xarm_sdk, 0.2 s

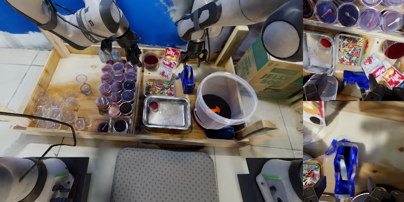R 583 -180 118, -23 -5 -97, 10 -99 3, 77. L 510 105 260, -2 -39 -92, 99 10 -6, 78. Camera 7 51 830, 45 0 -90, 0 -100 0
right.set_servo_cartesian([582.7, -179.9, 117.8, 178.4, 13.4, 5.2])
right.set_gripper_position(745)
left.set_servo_cartesian([509.7, 104.9, 259.9, -176.0, 22.7, 97.5])
left.set_gripper_position(750)

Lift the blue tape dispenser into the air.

right.set_servo_cartesian([576.7, -174.0, 73.2, 179.9, 12.3, 4.2])
right.set_gripper_position(748)
left.set_gripper_position(752)
